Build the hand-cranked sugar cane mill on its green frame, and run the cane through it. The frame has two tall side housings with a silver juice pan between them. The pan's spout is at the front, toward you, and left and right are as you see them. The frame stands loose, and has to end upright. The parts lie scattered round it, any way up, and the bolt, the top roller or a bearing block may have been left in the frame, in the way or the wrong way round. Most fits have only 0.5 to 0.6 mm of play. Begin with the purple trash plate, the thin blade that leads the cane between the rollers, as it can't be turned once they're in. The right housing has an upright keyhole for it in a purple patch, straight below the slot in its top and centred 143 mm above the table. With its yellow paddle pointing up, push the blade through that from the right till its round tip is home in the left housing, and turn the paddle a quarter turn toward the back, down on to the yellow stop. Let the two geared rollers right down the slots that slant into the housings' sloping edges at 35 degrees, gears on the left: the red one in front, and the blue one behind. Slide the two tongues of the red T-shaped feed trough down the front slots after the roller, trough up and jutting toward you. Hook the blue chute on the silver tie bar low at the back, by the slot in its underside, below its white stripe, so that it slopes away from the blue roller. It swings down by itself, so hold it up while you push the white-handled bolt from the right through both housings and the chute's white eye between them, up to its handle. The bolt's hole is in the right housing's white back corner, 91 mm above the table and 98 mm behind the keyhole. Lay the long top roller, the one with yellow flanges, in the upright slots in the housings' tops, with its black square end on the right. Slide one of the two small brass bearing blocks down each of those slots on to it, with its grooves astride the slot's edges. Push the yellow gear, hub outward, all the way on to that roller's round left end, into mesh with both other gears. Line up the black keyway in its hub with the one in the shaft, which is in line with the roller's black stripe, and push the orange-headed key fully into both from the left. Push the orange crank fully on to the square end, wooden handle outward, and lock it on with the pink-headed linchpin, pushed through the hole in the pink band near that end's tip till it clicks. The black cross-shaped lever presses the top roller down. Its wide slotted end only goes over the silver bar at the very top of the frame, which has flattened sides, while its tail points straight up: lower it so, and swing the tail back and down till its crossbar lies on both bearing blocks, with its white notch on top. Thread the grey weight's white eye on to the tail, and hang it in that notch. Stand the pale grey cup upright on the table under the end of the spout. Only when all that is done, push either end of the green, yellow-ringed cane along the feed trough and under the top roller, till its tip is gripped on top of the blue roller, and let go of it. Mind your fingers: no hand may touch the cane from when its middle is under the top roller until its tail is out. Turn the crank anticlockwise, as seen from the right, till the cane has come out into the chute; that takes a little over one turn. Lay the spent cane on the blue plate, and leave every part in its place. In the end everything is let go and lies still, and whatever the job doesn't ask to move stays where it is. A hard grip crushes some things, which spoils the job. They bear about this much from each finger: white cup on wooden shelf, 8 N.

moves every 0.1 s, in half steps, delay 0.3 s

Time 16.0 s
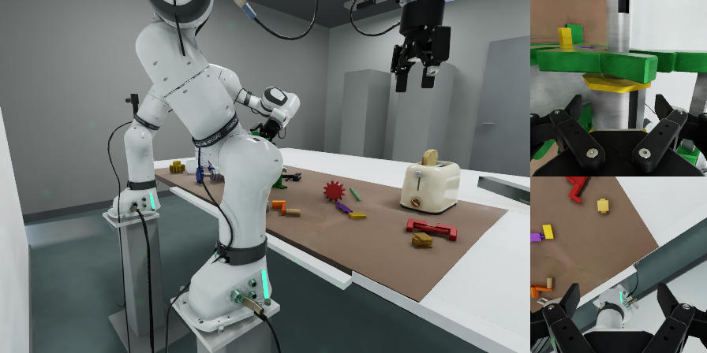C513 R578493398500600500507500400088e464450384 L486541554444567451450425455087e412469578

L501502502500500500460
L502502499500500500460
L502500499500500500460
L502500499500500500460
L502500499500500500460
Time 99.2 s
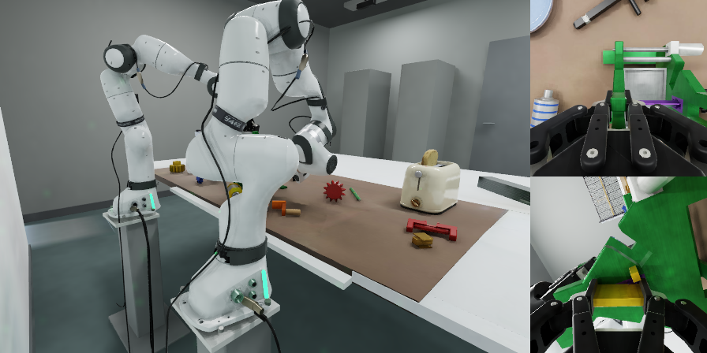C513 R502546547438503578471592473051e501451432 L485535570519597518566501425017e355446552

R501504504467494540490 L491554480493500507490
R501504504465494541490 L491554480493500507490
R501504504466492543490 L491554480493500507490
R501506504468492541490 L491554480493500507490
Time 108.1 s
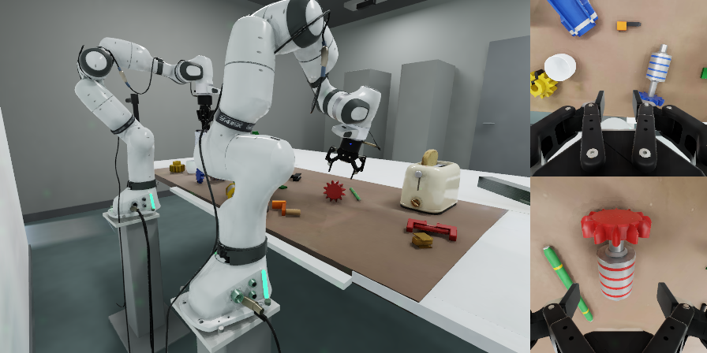C513 R576563520481595524410473535087e509452428 L421519616500600500569501428037e325454544

hold
R502496499
R501494497
R499496496
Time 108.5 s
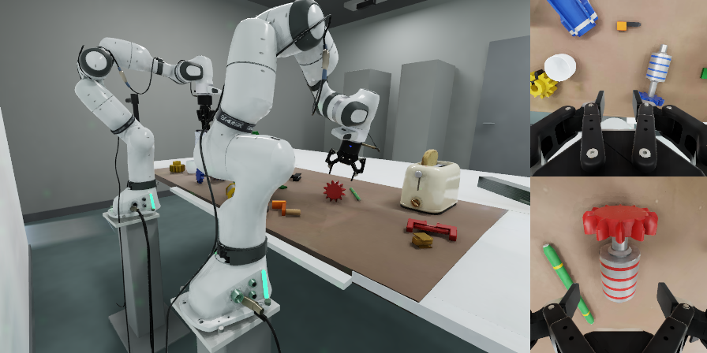C513 R577566521482596522410475535087e510453431 L421519616500600501569501428037e325454544

R498496494
R498498494
R497498495
R497498495
R495498496
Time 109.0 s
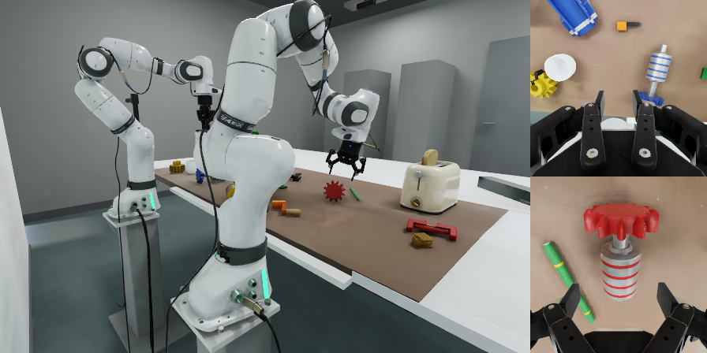C513 R578566522482596522410475535087e510453431 L421519616500600501569501428037e325454544

R495498496
R495498496
R495498496
R495498496
R495498496
R495498496
R495498496
R498500497
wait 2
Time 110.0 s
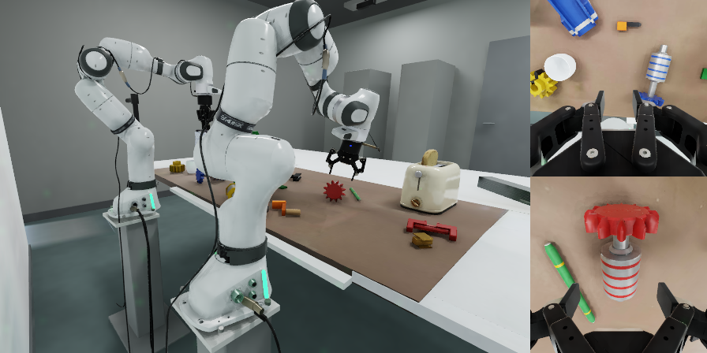C513 R577566521483596522410475535087e510453431 L421519616500600501570501428037e325454544

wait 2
R492524503
R485544506499500503500
R486546507
R490552514
R496554522
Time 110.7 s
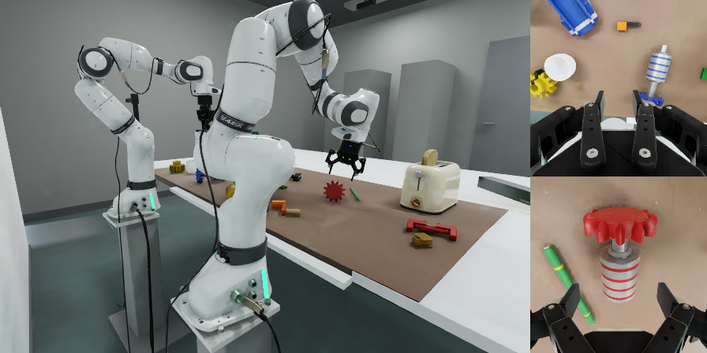C513 R577566521482596522410475535087e510453430 L421519616500600501570501428037e325454544

R497554524
R500546524
R501540526
R501534526506502501500
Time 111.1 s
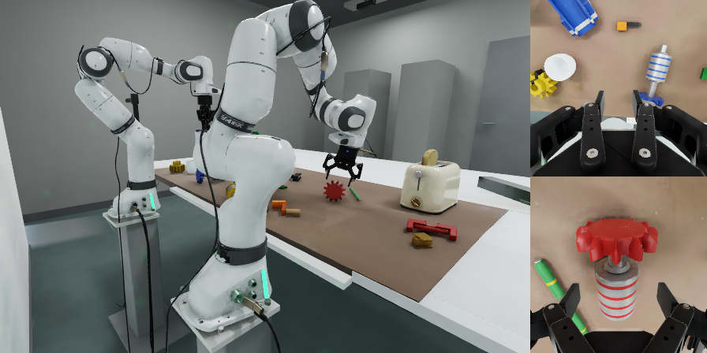C513 R574571519481596520410475535087e510453431 L421519616500600501570501428037e325454544

R502532528506502501500
R502532528506502501500
R502532528507500500500
R502534528507500500500
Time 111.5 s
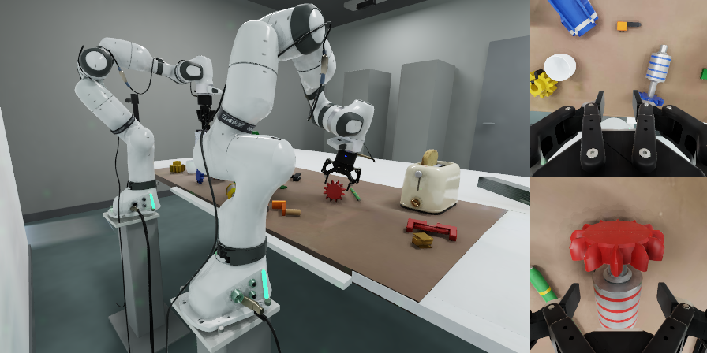C513 R573576520481596519410475536087e511455434 L421519616500600501570501428037e325454544

R503528525507500500500
R503522522506502501500
R505518521506502501500
R505514521506502501500
